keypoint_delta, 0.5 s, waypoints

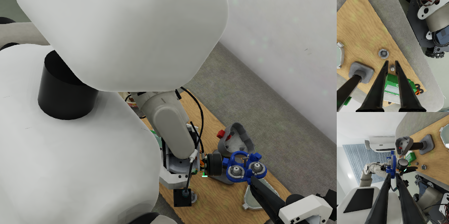R 144 606 267, -41 26 87, 6 96 -26, 7. L 24 765 335, 2 99 -14, -100 2 -3, 11. Camera 819, 0 83 56, 100 0 0

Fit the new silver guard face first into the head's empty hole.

R500500500500506498499493502 L508504492503500500494501501
